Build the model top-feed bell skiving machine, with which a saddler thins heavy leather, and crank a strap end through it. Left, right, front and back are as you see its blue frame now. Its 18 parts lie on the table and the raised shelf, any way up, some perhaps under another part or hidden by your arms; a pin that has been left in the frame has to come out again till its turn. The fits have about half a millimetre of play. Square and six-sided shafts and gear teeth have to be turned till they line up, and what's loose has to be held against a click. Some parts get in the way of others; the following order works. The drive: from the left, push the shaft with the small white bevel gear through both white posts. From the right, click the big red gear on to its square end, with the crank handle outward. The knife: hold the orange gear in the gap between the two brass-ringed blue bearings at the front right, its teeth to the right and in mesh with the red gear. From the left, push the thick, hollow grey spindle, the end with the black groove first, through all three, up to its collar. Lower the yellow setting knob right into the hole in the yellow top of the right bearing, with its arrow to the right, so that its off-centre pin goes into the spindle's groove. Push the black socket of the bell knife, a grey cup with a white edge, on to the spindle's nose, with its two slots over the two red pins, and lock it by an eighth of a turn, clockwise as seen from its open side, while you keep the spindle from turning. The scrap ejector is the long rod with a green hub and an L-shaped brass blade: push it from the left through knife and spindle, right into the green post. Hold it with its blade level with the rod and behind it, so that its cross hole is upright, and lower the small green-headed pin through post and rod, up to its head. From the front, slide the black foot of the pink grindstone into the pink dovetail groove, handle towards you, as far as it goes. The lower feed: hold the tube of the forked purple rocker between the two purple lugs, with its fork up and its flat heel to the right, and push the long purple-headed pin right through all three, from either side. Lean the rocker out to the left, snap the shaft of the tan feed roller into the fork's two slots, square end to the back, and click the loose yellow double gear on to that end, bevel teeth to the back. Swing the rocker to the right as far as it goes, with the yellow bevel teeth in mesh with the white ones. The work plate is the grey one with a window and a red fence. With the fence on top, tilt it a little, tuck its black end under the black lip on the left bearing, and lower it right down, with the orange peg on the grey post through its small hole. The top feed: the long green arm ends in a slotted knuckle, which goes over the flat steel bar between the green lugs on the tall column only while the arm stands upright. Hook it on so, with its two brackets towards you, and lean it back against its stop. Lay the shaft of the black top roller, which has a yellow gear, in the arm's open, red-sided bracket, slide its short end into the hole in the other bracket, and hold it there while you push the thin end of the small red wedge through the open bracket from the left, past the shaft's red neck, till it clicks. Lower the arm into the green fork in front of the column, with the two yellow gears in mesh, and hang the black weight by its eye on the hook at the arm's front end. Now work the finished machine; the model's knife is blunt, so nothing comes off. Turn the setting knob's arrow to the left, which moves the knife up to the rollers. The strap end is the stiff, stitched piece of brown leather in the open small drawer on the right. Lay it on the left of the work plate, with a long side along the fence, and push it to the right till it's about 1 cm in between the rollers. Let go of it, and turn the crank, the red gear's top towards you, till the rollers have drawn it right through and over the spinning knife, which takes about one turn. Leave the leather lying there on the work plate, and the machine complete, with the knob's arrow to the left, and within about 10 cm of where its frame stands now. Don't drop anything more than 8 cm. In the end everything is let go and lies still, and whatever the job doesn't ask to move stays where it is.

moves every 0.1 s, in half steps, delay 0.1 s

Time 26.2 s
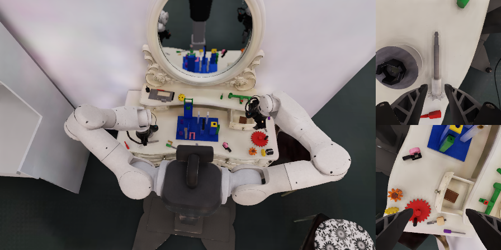C562 R588756394491598520477478595083e620677309 L437796383490600498524500403027e408674345

L500500496e510492505
hold
hold
hold
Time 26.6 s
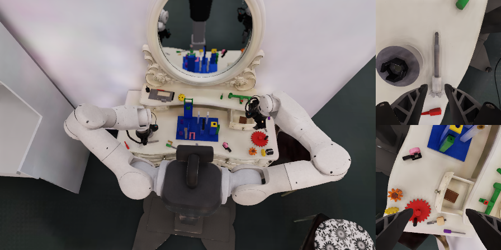C562 R588756394491598520477478595083e620677309 L437796382490599497524500403027e409673343

hold
L496482500503500486511
L494464499506500471511
L482466497509498467507
L477478494509500467500
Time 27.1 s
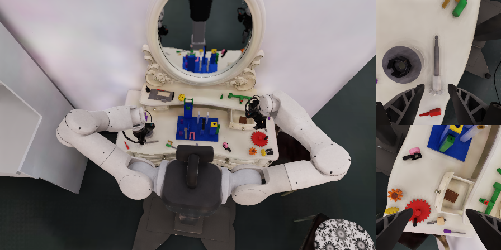C562 R588756394491598520477478595083e620677309 L435791382506600501524500403037e402672333

L471490490507500467500
L467496495509498467500
L468504497509498467500
L472508496508498471500
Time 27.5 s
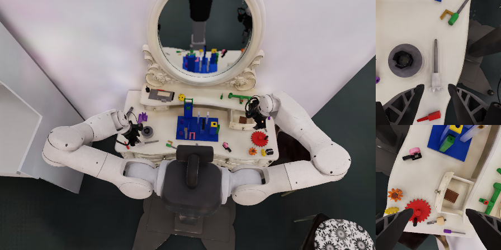C562 R588756394491598520477478595083e620677309 L430790380531595507523500403037e395675320

L478508498504498482500
L486512501503498488500
L492514501503500490500
L492514499501500492500
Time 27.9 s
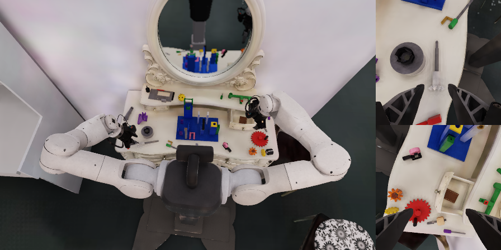C562 R588756394491598520477478595083e620677309 L428792380542590510524500403037e392679316

L494512499501500492500
L494512500501500492500
L494512499501500494500
L494512499501500494500
